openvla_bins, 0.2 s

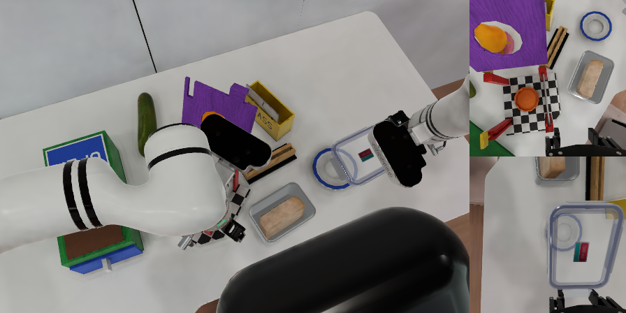R 312 -34 703, 8 9 99, -45 -88 12, 45. L -23 115 619, 8 32 94, 82 52 -24, 51. Camera 767, 0 -41 -91

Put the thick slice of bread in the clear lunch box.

95 144 125 114 153 116 0 92 132 123 128 113 96 209
